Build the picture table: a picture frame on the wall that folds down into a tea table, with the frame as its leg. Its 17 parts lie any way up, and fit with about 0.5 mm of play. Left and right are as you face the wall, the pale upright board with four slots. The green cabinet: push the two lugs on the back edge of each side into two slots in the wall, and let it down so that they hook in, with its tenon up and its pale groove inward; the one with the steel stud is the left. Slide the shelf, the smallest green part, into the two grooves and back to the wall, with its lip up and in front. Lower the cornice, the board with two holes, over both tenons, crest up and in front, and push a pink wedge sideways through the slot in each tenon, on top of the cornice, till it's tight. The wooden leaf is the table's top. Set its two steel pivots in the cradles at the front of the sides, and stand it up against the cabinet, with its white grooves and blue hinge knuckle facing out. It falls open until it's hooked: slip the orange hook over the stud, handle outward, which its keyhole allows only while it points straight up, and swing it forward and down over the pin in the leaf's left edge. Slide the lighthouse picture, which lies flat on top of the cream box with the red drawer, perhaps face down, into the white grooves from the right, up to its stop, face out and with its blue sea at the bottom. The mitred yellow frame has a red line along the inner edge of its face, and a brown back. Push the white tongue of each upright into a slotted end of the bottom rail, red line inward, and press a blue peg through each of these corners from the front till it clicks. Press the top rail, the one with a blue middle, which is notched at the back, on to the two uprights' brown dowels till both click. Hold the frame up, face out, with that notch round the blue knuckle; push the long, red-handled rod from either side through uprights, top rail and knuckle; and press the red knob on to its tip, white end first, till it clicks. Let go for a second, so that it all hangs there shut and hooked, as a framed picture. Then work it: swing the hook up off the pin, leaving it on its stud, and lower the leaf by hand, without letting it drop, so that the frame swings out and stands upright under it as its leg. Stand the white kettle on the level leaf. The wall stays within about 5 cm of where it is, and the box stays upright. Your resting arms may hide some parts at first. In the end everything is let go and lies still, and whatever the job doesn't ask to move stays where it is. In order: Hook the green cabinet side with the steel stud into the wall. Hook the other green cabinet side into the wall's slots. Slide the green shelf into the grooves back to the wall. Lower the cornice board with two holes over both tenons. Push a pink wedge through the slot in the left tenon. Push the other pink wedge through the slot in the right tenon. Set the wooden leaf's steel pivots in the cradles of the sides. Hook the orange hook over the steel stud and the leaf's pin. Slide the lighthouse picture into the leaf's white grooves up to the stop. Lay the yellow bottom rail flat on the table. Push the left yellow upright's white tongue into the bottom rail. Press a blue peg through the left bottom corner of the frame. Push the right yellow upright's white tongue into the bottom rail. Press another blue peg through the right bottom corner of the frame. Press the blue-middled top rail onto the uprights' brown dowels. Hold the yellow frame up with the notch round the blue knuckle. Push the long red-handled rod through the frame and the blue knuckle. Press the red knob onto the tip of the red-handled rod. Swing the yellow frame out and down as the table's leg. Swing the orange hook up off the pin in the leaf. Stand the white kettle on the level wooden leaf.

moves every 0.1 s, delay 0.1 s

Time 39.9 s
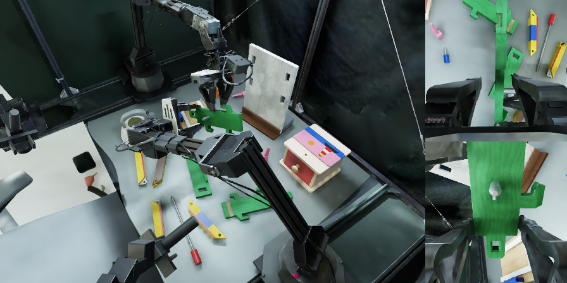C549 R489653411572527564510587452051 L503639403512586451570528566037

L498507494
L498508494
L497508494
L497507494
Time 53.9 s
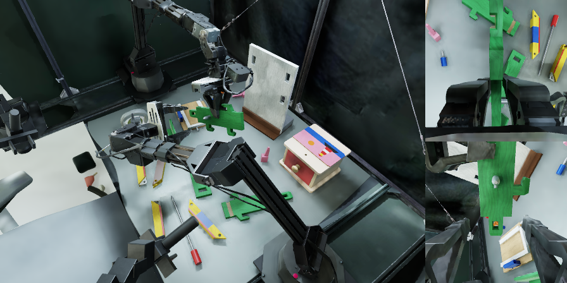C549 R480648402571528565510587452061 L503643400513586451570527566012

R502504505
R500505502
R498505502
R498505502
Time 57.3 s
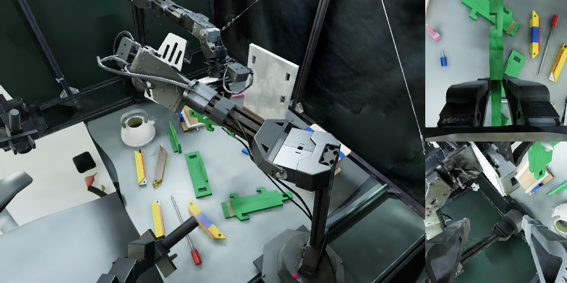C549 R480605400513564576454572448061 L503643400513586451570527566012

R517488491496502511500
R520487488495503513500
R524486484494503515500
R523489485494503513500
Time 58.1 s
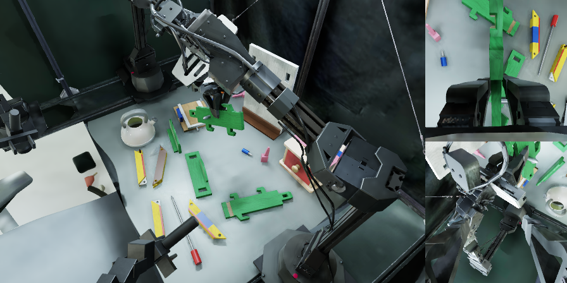C549 R498593388497574567430547445061 L503643400513586451570527566012

R525506493493506507500
R525508496494507506500
R526508498494508505500
R526510500494508504500
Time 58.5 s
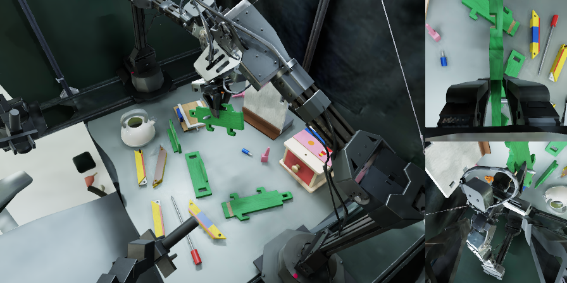C549 R509592385496577563422537449061 L503643400513586451570527566012

R527512503494508503500
R527514505495509502500
R527514506495509502500
R530515504495509502500
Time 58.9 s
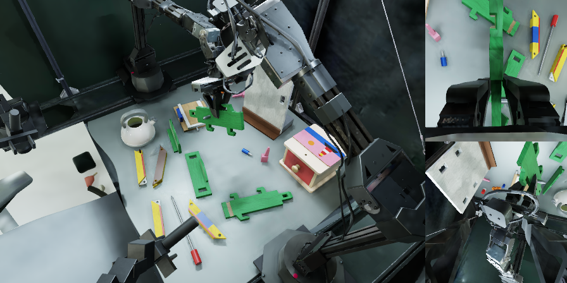C549 R521593385500580560416532457061 L503643400513586451570527566012

R534515503495510503500
R536516502495511503500
R523514503496508502500
R523514501496508502500
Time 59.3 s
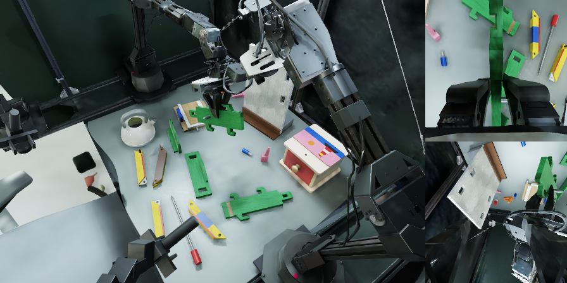C549 R535595384505582558409528469061 L503643400513586451570527566012

R526516498495509503500
R534516496495511504500
R524514500495508503500
R522515497495508503500
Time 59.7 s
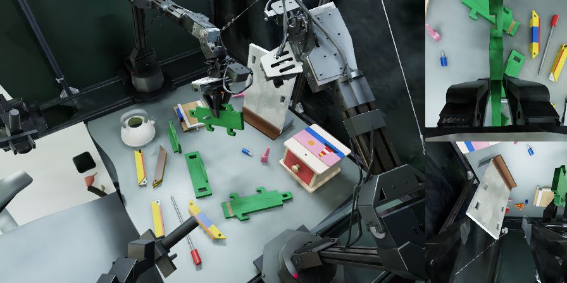C549 R546597382509583555405523480061 L503643400513586451570527566012

R524518493495510504500
R532518491495513505500
R522514496496509504500
R520516494496509504500
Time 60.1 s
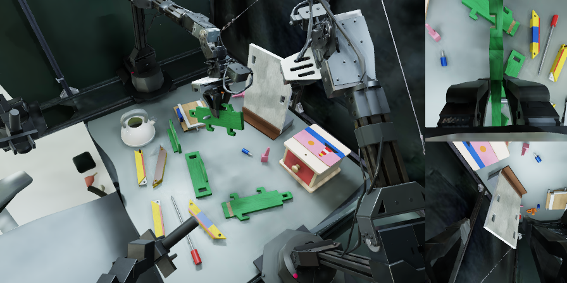C549 R556599377512585552402518493061 L503643400513586451570527566012

R522518490496510505500
R526518488496512506500
R528519486496514506500
R524519486497513506500
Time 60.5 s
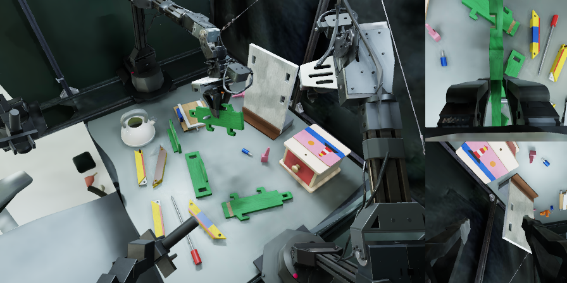C549 R565602370514586549401513507061 L503643400513586451570527566012

R520518487497511506500
R514516494497507505500
R510514497497506505500
R508514498497506505500
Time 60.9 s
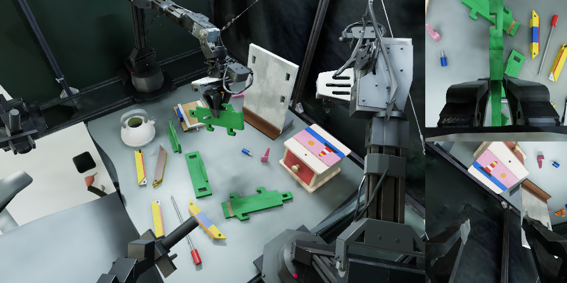C549 R571605364516587547402508519061 L503643400513586451570527566012

R507514498497505504500
R507513499497505504500
R505513500498504504500
R505513502497503504500
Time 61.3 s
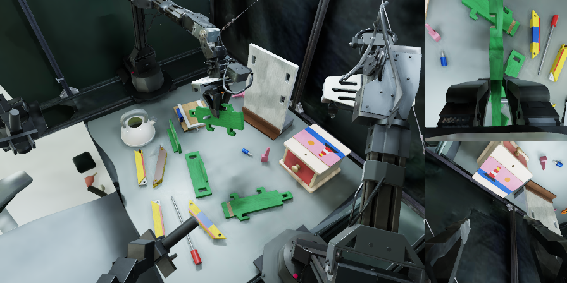C549 R573606361517587546404505526061 L503643400513586451570527566012

R505511502497503503500
R505512503497503503500
R504512503497502504500
R503511505498501503500
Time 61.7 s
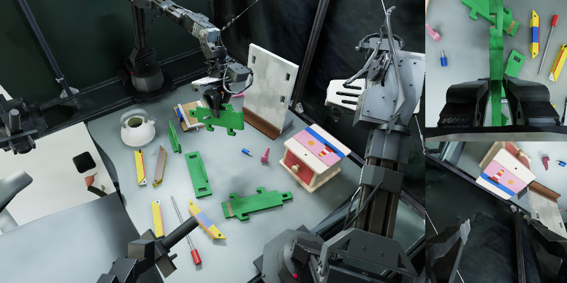C549 R575607359518587546405504530061 L503643400513586451570527566012

R502510507497500503500
R500509508497499502500
R500509510497499502500
R500509509497499502500
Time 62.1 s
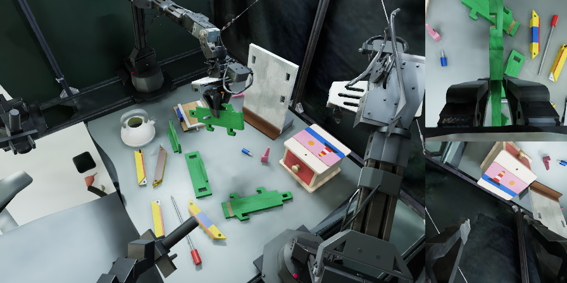C549 R575607358518587545405504531061 L503643400513586451570527566012

R500509510497498502500
R500508509497498502500
R499508510498498503500
R500509510498499503500
R500509509497499502500
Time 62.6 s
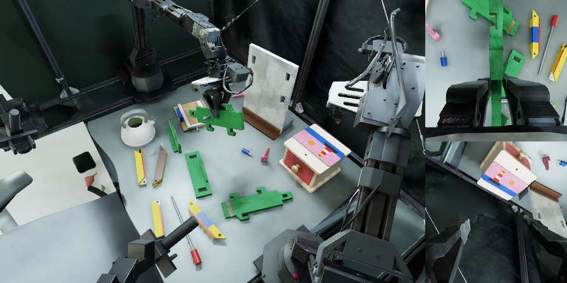C549 R575607358518587546405503531061 L503643400513586451570527566012

R501509509497499502500
R501509509497499502500
R500509509497499502500
R500508509497499502500
R500509509497499502500 L498510506506505498490
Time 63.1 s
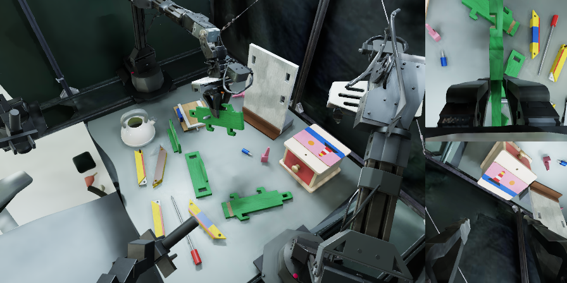C549 R575607358518587545405504531061 L503643400513586451570527566012

R500508510497499503500 L497519512512510496490
R500509510497499503500 L495526516517513495490
R500508510498499503500 L495532518519513496490
R500508509497499502500 L495532519520514497490
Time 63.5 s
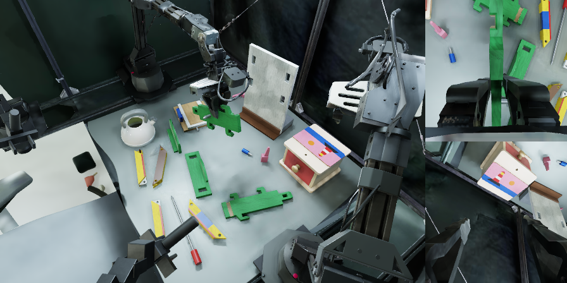C549 R575607358518587546405503531061 L502648404513592463579513560012

R500509510497499502500 L496531520520513497490
R501509509497499502500 L497529522520513497490
R500509510497499502500 L498526522520513496490
R500508510498499502500 L499525523521513497490
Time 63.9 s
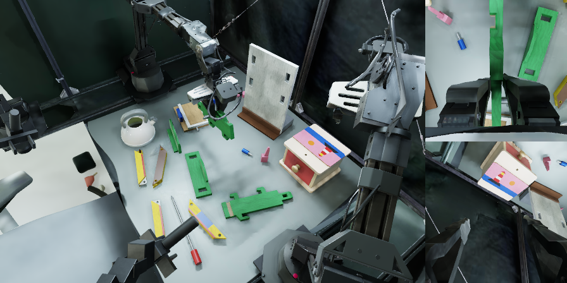C549 R575607358518587545405504531061 L501656410514597482588496547012

R500509510497499503500 L499523523521513497490
R499509510498499503500 L500521523521513497490
R500509510497499502500 L501519523521513497490
R500508510497499502500 L501517523521513497490
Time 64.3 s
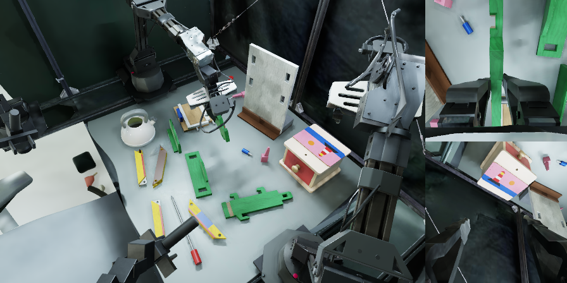C549 R575607358518587545405504531061 L502661417518598502594483530012

R500509510497499502500 L502515524521512497490
R500509510497499503500 L502513524521512497490
R499509510497499503500 L504510523522512497490
R500508510497499502500 L504508522522512498490
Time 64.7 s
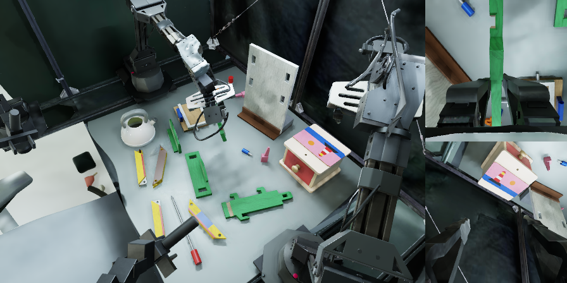C549 R575607358518587545405504531061 L502664424524595521596474510012

R500509510497499503500 L505507522522511497490
R500509510497499502500 L505503520522511497490
R500509510497499503500 L505502520522511497490
R500508510497499502500 L504500518523511497490
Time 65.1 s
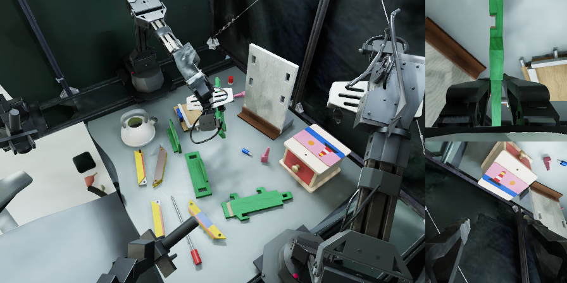C549 R575607358518587545405504531061 L504665429532587539595470490012

R500509510497499503500 L505498518523510497490
R500509510497499503500 L506496517523510496490
R500509510497499503500 L506495515523510496490
R500509510497499502500 L506493514523509496490
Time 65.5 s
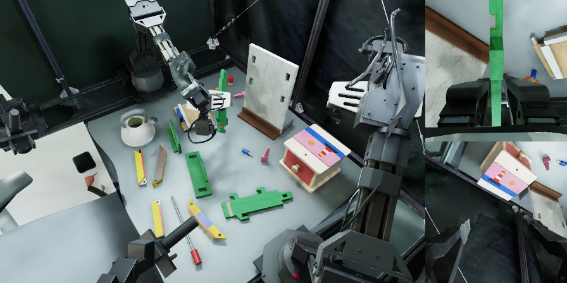C549 R575607358518587545405503531061 L506663434541574554591471470012

R500509510497499502500 L506491512524509496490
R500509510497499502500 L505490511524509495490
R499508510498499503500 L505488509524508495490
R499508510498499503500 L505485507524508495490
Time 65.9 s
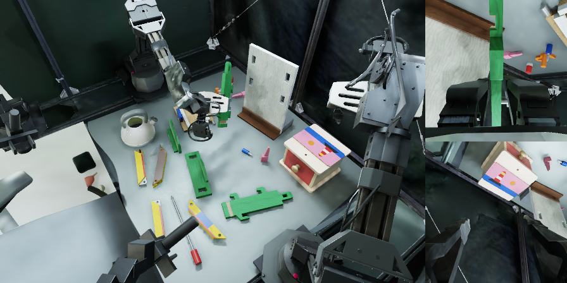C549 R575607358518587545405504531061 L508659436551557565585476454012

R500508511497499503500 L504484505524508494490
R501508510497499502500 L503483504524507493490
R500509510497499502500 L503482502524507493490
R500509510497499502500 L503481501524506493490
